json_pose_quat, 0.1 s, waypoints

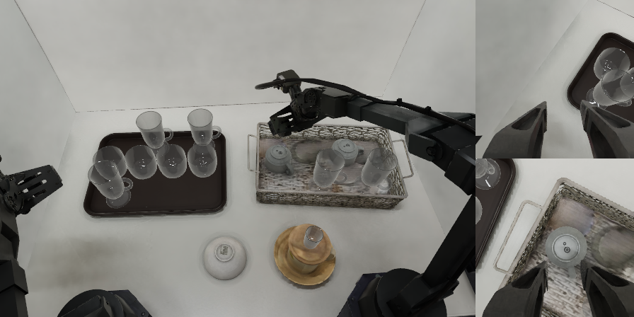R 442 -130 181, 36 21 -91, 39 -92 -6, 31. L 232 424 292, 61 36 -71, 51 -86 0, 30. Camera -105 34 832, 58 -4 -81, -7 -100 0
{"right": {"position": [0.442, -0.130, 0.181], "rotation": [0.073, -0.959, -0.187, -0.201], "gripper": 0.031}, "left": {"position": [0.232, 0.424, 0.292], "rotation": [0.100, -0.891, -0.247, -0.368], "gripper": 0.030}}

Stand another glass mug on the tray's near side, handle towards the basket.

{"right": {"position": [0.383, -0.269, 0.185], "rotation": [0.080, -0.945, -0.204, -0.244], "gripper": 0.030}, "left": {"position": [0.232, 0.424, 0.291], "rotation": [0.100, -0.890, -0.248, -0.368], "gripper": 0.031}}
